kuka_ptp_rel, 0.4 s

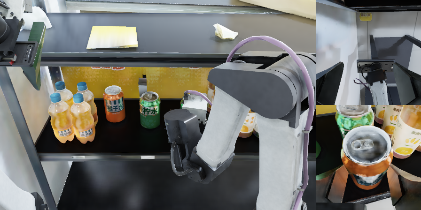R joints 42 104 22 64 55 13, 340 -106 61, 95 -25 -17, -25 -97 3, 66. L joints 16 71 99 -93 8 16, 190 272 308, 44 -2 -90, -2 -100 1, 87. Camera -246 -4 566, 81 0 -58, 0 -100 0

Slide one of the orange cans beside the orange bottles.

R: PTP_REL {A1 3.65, A2 0.51, A3 0.69, A4 1.98, A5 -8.45, A6 -3.48}
R: GRIP(51.7)
